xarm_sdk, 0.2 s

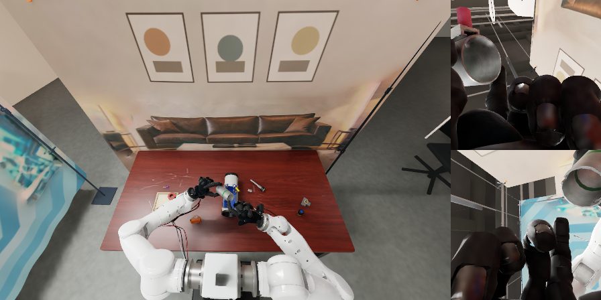R 330 -52 375, 80 49 -36, 3 -63 -78, 59, tips -69 -117 166, -41 -188 170, -30 -151 102, -14 -149 95, -2 -130 70. L 429 37 327, -13 -98 -16, 61 -20 77, 42, tips -33 126 204, -15 173 194, -1 133 118, 2 131 100, 14 126 83. Camera -71 -30 1282, 63 4 -77, 4 -100 -2
right.set_servo_cartesian([329.8, -51.8, 375.4, -114.8, -31.0, -45.2])
right.set_gripper_position(526)
right.move_thumb(-69.1, -117.2, 166.0)
right.move_index(-40.8, -187.8, 169.5)
right.move_middle(-30.2, -150.7, 101.8)
right.move_ring(-13.8, -149.1, 95.1)
right.move_little(-2.5, -130.1, 69.7)
left.set_servo_cartesian([429.1, 36.6, 326.7, 101.5, 38.3, -0.6])
left.set_gripper_position(383)
left.move_thumb(-32.7, 125.8, 204.4)
left.move_index(-15.5, 172.5, 193.7)
left.move_middle(-0.9, 133.1, 117.8)
left.move_ring(2.3, 131.3, 99.7)
left.move_little(14.2, 125.9, 83.2)

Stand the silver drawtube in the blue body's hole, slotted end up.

right.set_servo_cartesian([331.7, -44.8, 379.2, -113.5, -32.1, -45.4])
right.set_gripper_position(529)
right.move_little(-2.6, -130.1, 69.5)
left.set_servo_cartesian([429.0, 36.3, 326.8, 101.5, 38.3, -0.5])
left.set_gripper_position(260)
left.move_thumb(-33.5, 125.9, 204.4)
left.move_index(-15.5, 172.6, 193.7)
left.move_ring(2.2, 131.4, 99.6)
left.move_little(14.3, 125.8, 83.4)
